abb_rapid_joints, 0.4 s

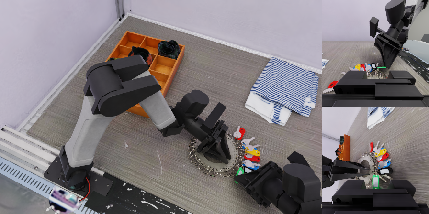R joints 34 50 11 -1 -6 56, 174 -123 31, 57 51 -64, -10 -73 -67, 18. L joints -40 119 48 47 60 18, 231 -73 19, -22 -96 -20, -98 21 6, 17. Camera -126 -3 719, 53 22 -82, 40 -92 1
T_ROB_R: MoveAbsJ [33.9,50.1,11.0,-0.8,-6.1,56.3], vmax, fine, tool0;
T_ROB_R: g_MoveTo 18.0;
T_ROB_L: MoveAbsJ [-39.9,119.2,47.6,47.3,60.5,17.9], vmax, fine, tool0;
T_ROB_L: g_MoveTo 16.7;

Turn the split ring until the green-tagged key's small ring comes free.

T_ROB_R: MoveAbsJ [33.3,49.8,10.9,0.5,-6.4,55.6], vmax, fine, tool0;
T_ROB_R: g_MoveTo 0.0;
T_ROB_L: MoveAbsJ [-41.5,120.6,50.4,48.8,59.7,16.6], vmax, fine, tool0;
